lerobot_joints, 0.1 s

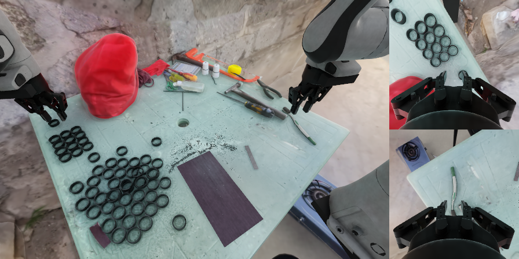R joints -33 -3 23 -165 2 159 127, 326 -462 65, -7 0 -100, 7 100 0, 39. L joints -1 23 -5 -129 4 152 136, 535 346 49, -1 0 -100, 18 98 0, 41. Camera -29 20 464, 66 -19 -73, -28 -96 0
{"right_j1.pos": -33.4, "right_j2.pos": -3.0, "right_j3.pos": 23.5, "right_j4.pos": -165.4, "right_j5.pos": 2.0, "right_j6.pos": 159.0, "right_j7.pos": 127.1, "right_grip.pos": 45, "left_j1.pos": -0.6, "left_j2.pos": 23.0, "left_j3.pos": -4.9, "left_j4.pos": -129.2, "left_j5.pos": 4.2, "left_j6.pos": 151.6, "left_j7.pos": 136.4, "left_grip.pos": 48}

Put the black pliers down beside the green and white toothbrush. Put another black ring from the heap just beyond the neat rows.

{"right_j1.pos": -33.6, "right_j2.pos": -0.3, "right_j3.pos": 23.3, "right_j4.pos": -161.0, "right_j5.pos": 0.2, "right_j6.pos": 157.6, "right_j7.pos": 128.1, "right_grip.pos": 45, "left_j1.pos": -3.1, "left_j2.pos": 20.5, "left_j3.pos": -5.4, "left_j4.pos": -133.3, "left_j5.pos": 4.6, "left_j6.pos": 153.6, "left_j7.pos": 132.7, "left_grip.pos": 48}
